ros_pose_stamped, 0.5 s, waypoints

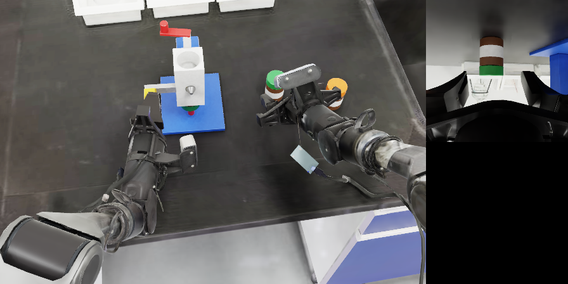R 567 -168 69, 85 20 -49, -23 97 -1, 65. L 537 87 126, 98 -22 1, -1 -1 100, 20. Camera 13 50 819, 52 -7 -85, -14 -99 0
right_pose: {position: {x: 0.5672, y: -0.1681, z: 0.0689}, orientation: {x: -0.102, y: 0.856, z: 0.056, w: 0.504}}
right_gripper: {position: 0.0648}
left_pose: {position: {x: 0.5369, y: 0.0872, z: 0.1264}, orientation: {x: 0.554, y: 0.437, z: 0.448, w: 0.550}}
left_gripper: {position: 0.0198}

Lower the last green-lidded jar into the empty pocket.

right_pose: {position: {x: 0.5702, y: -0.1717, z: 0.0745}, orientation: {x: -0.096, y: 0.852, z: 0.060, w: 0.511}}
right_gripper: {position: 0.0657}
left_pose: {position: {x: 0.5381, y: 0.0898, z: 0.1265}, orientation: {x: 0.549, y: 0.442, z: 0.452, w: 0.547}}
left_gripper: {position: 0.0178}
